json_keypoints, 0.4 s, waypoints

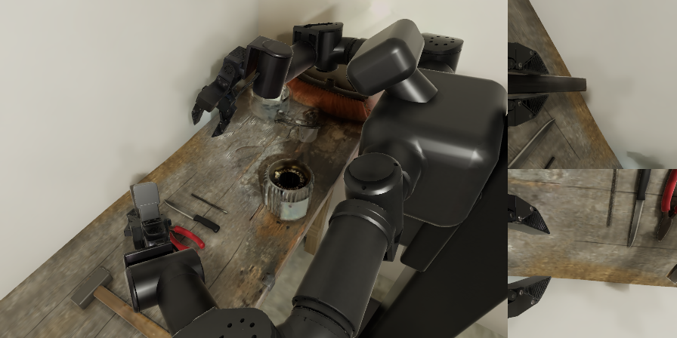R 526 33 183, 41 15 -90, 90 9 42, 59. L 514 335 110, 78 -39 -49, -53 -83 -18, 27. Camera -19 613 816, 38 -58 -72, -85 -53 -1
{"right": {"points": [476.8, 14.4, 291.3, 490.1, 29.1, 166.5, 561.2, 36.3, 199.9]}, "left": {"points": [421.2, 382.4, 169.2, 501.9, 315.8, 105.9, 527.0, 354.7, 114.6]}}

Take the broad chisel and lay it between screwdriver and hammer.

{"right": {"points": [476.7, 14.5, 291.2, 489.9, 29.1, 166.3, 561.7, 36.3, 200.1]}, "left": {"points": [309.2, 447.9, 132.8, 402.7, 433.2, 58.3, 404.0, 453.1, 58.7]}}
